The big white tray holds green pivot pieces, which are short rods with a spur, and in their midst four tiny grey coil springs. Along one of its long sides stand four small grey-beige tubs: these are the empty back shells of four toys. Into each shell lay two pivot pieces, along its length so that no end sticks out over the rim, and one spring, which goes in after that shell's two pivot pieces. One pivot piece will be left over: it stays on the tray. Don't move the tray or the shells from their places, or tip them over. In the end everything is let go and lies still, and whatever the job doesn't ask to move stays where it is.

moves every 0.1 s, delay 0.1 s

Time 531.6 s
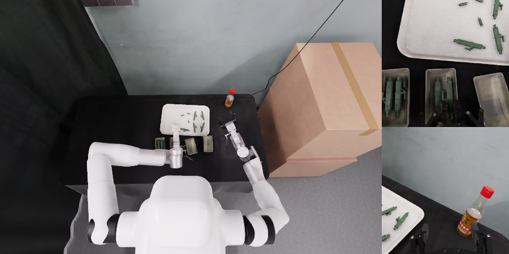C564 R554770399472511595589465530071e592743261 L484791358497584555600500507017e412703314

hold
hold
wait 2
L500492505
L501483509500501500500
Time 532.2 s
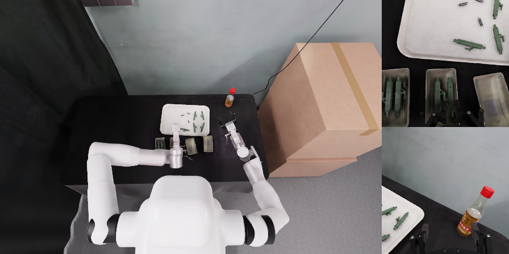C564 R554770399472511595589465530071e592743261 L484790358497584554600500506014e411702314

L502486523501507500513
L503493533502512500513
L499497535502511500509
L499498534502511500500
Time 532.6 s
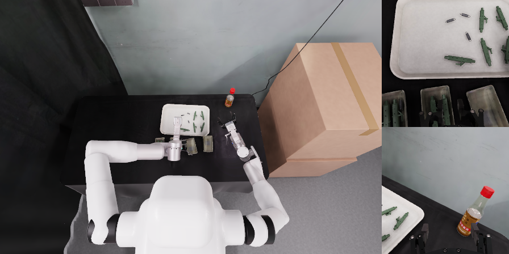C564 R554770399472511595589465530071e592743261 L486786369506583556600499492027e410698315

L500499536502511500500
L499500536502511500500
L501500536503512500500e502501501
L501500536502512500500e504502501
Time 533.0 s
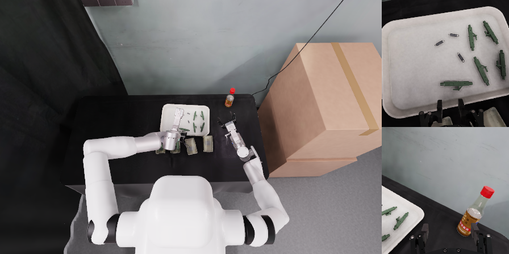C564 R554770399472511595589465530071e592743261 L488786381515581557597498476027e411696315

L501501535501512500500
L501500536502512500500
L501500537503512500500
L501500535502511500500
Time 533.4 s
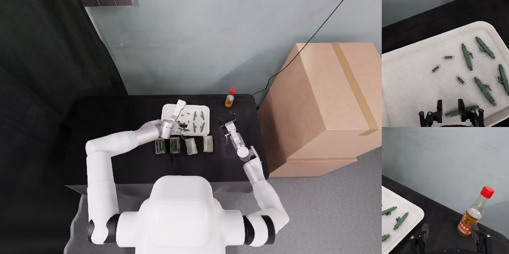C564 R554770399472511595589465530071e592743261 L490786398529579555589498455027e415696317

L499501521501506501500
L498502518501505501500
L501503518501507500500
L499504520501506500500
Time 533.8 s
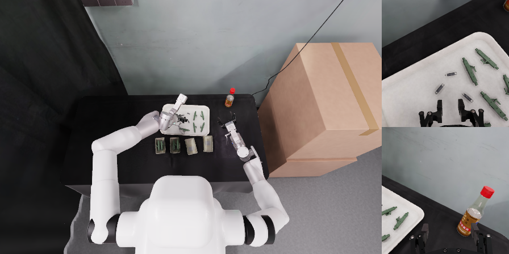C564 R554770399472511595589465530071e592743261 L491786407535577553584499446027e422697318

L500505515500505500500
L499504508
L499505506500502501500
L500507505500504501500
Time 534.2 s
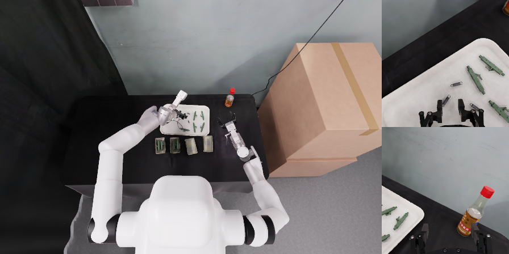C564 R554770399472511595589465530071e592743261 L491786412538577551581499441027e427699318

L500507505500503500500e509512498
L499507505500502500500e509512498
L501505503
L501506502500501500500
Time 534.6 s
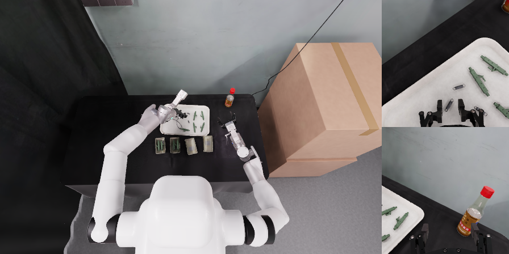C564 R554770399472511595589465530071e592743261 L492788414540577550579500438027e431702318

L500509501
L499508500
L500504499
L499502499
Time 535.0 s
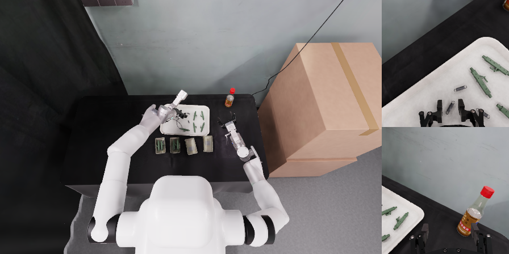C564 R554770399472511595589465530071e592743261 L492790414540577550578500437027e433704317

hold
L500502499
L500502499
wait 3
L500505500500501500500
L500508500
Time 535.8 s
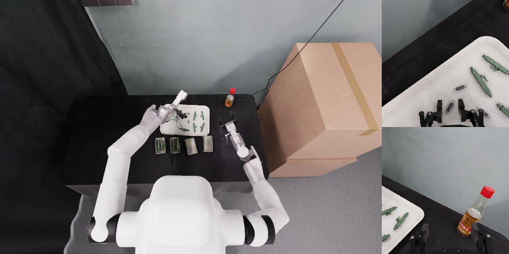C564 R554770399472511595589465530071e592743261 L492791414541577550578500437027e434705317

L500509499
L500507499
L500507500
L500508501
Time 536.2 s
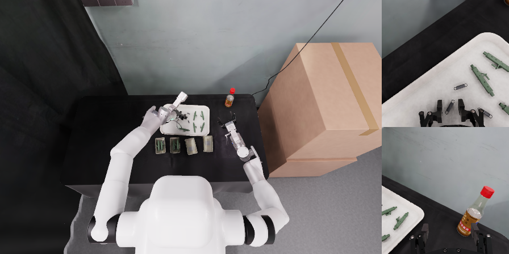C564 R554770399472511595589465530071e592743261 L492794414541577550577500437027e436707316

L500506500
L500503500500501500494
L500501500500501500494
L500502500500500500488
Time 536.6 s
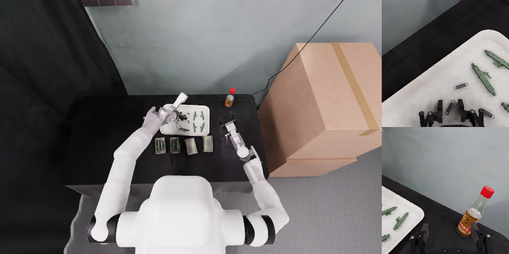C564 R554770399472511595589465530071e592743261 L492795414541577549577500436022e439709316

L500502500500500500488
L500502500500500500489
L500501500500500500492
L500500500500500500494
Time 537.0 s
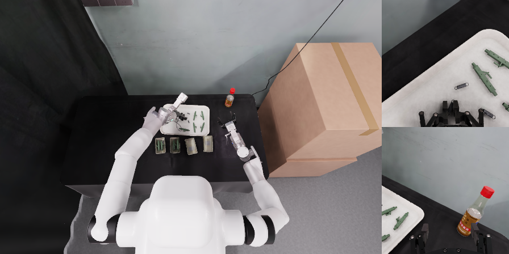C564 R554770399472511595589465530071e592743261 L492796414541577549577500436005e439709315

L500500500500500500495
hold
hold
hold
L500500500500500500504
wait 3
L500490499500498500500
L499480499500497500500
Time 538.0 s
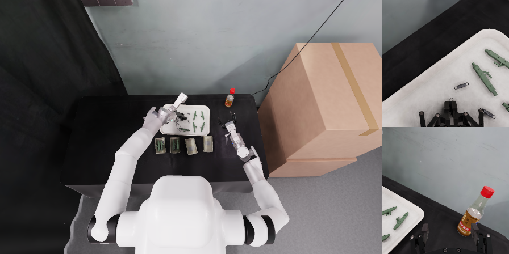C564 R554770399472511595589465530071e592743261 L492796414540577550578500437004e436707316

L496471489499491500500
L493469479499485500500
L494478467498486499500
L493488464498487499500
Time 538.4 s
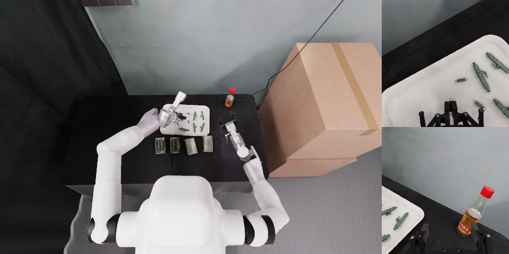C564 R554770399472511595589465530071e592743261 L488786407529578555588501452004e421700317

L495495471499490499500e473506491
L495497472499490499500e477510490
L492500467498487499500
L494500471498490499500
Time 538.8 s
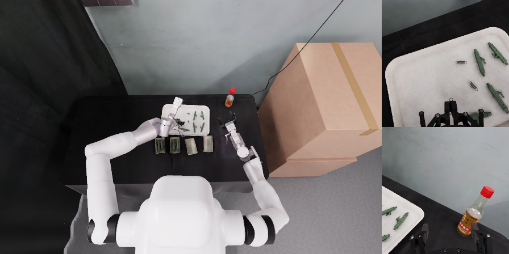C564 R554770399472511595589465530071e592743261 L484785395519579559595500469004e410701314

L495500471499490499500
L491499468499487500500
L494501470498490499500
L494501471498490499500
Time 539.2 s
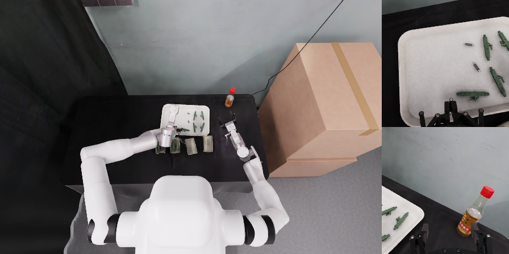C564 R554770399472511595589465530071e592743261 L480785383510580560599500484004e405704311

L491501470498488500500
L495502471498490500500
L496504478499492500500e498510495
L496506482499493499500
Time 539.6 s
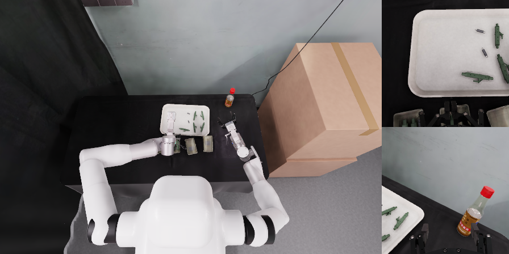C564 R554770399472511595589465530071e592743261 L477785373500580559600500500004e403707309

L496506485499494499500
L497504489499495500500
L499505493
L501506496e502495503
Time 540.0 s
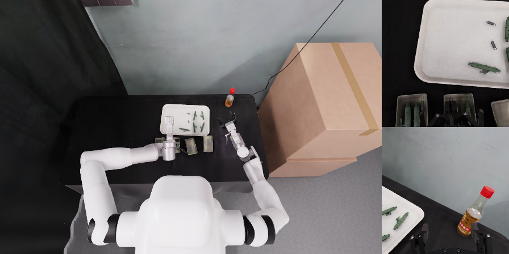C564 R554770399472511595589465530071e592743261 L475788368496581558600500507004e403709308

L500507497e502493504
L499504499
L499505500
L500506500
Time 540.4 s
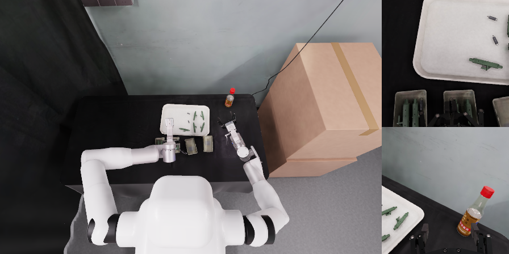C564 R554770399472511595589465530071e592743261 L475790367496581558600500506004e404708309

L500505500
L500502500e502496502
Le501495503
hold
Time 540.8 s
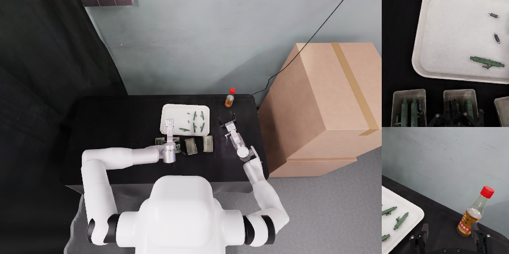C564 R554770399472511595589465530071e592743261 L475792367496581558600500506004e404708309

hold
hold
hold
R496503498492502500494 L500499500500500500514
R491505497484504499494 L500499500501500500508
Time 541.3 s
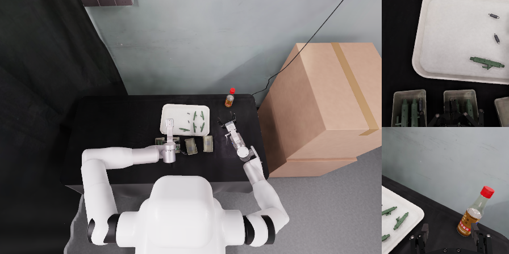C564 R554771399473516595589467531069e593743261 L475791367496581558600500506007e404707310

R487501496482503499488 L500491500501500500505
R487500497482503500488 L499483499
R488499498483504500488 L487476499500500500540e486479500
R488498499484504500488 L477474499500500500540e477474495
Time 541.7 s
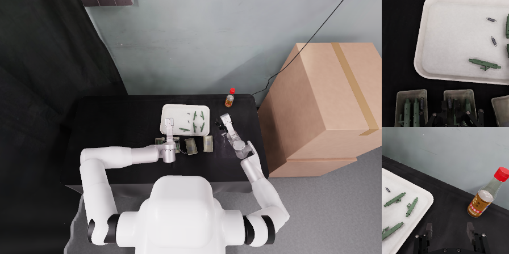C564 R550775397479543588591475534055e592742264 L474786367497581558600500506024e402704309

R491496500491502500488 L480481501501500500540
R492497500492501500488 L477490499500500500526
R491503498488502500488 L469494495500500500515
R490499500489502500488 L466494496500500501505
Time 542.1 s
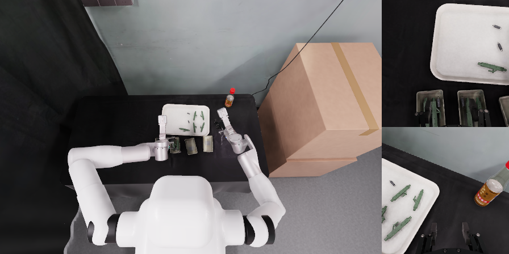C564 R547776396482558580592481534039e589742270 L464780367497581559600499506069e393698306

R491500500488503500488 L466494496
R491502499486503500488 L464493497
R491499500489503500491 L467495497
R491500500487503500495 L471495497
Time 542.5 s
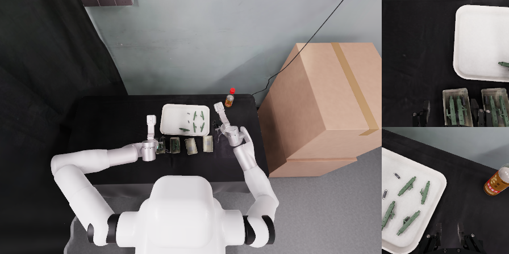C564 R544777395486571568593487533024e584741279 L451778366497581559600500506070e383694298

R489503497483504500500 L472496496
R488501499482504499500 L482497498
R492502499481504497500e513450547 L493499499
R495503499480505496500e505446548
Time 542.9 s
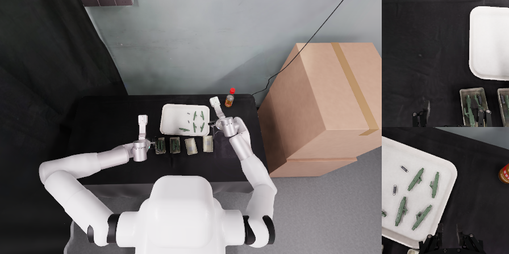C564 R537779392486586550595497531023e583732291 L444777365496581559600500506070e378692293

R495503499478505496500e495444547
R495502500486511497500e488467530
R493501502497516497500 Le501495502
R485507496500516499500 Le501495502
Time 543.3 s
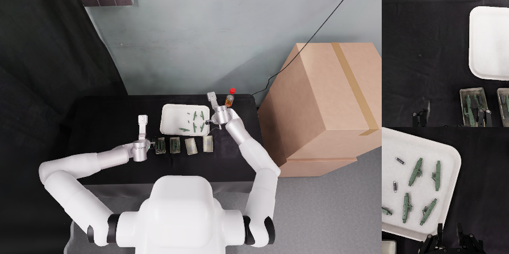C564 R535781392495594534599500516023e581720303 L443777365496581558600500506070e378692293

R481509493499516501500
R481508493499517501500e488499506
R483508494500516500500e490496507
R493503498501508498500
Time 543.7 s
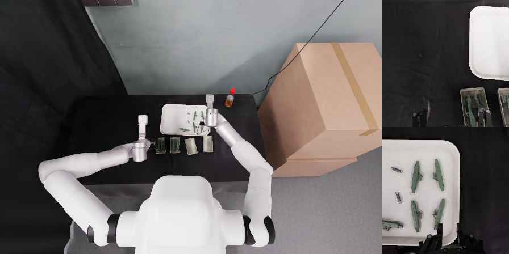C564 R528784390503594534600500491023e575722304 L443777365496581559600500506070e378691293

R491503497500507500500
R492503498500509500500
R490505496499508501500e493495506
R493504497499507501500e497491506
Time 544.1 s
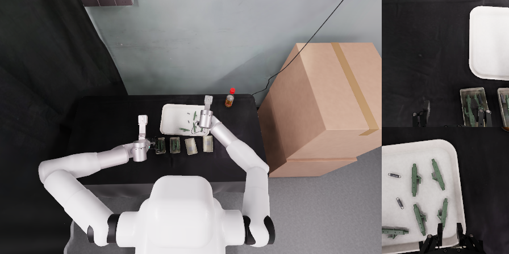C564 R524786388506594533598501480023e571722306 L443777365496581559600500506070e378691294

R496501500501506499500
R494502499500507499500
R493503497500507500500
R495503498500504500500e498491506
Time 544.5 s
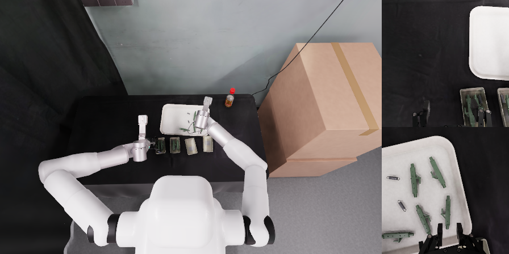C564 R522786388510594533595500470023e570720307 L443777365496581559600500506070e378691294

R498502499e502490505
R503498503
R502499501
hold
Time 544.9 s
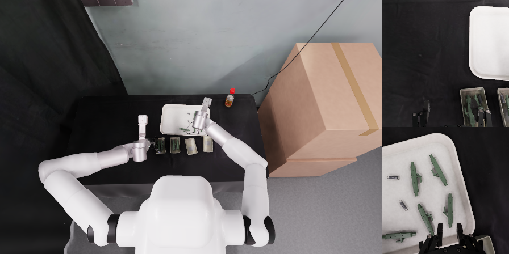C564 R521787388510594533595500469023e569719308 L443777365496581559600500506070e378691294

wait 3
R501508501
R502515502
R502518501
R501513500e499495503
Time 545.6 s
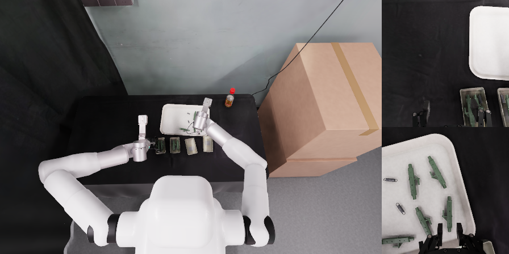C564 R522791389511594533595500469023e569719308 L443777365496581559600500506070e378691294

R500510499e500493504
R503507502
R502508501
R500508500
